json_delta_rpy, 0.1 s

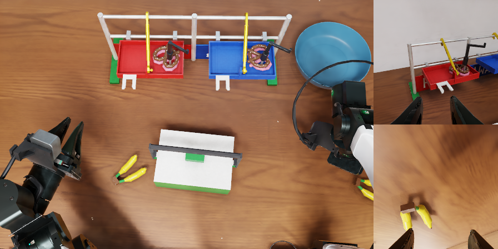R 242 -347 95, 2 -45 -89, 85 -46 25, 44. L 257 257 239, 93 -36 -3, -36 -93 0, 24. Camera 28 32 901, 33 1 -94, 1 -100 -1

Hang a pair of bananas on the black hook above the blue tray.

{"right": {"position": {"x": -4.6, "y": 0.2, "z": -0.9}, "rotation": {"roll": 1.1, "pitch": 1.3, "yaw": 0.6}}, "left": {"grip": 0.27}}
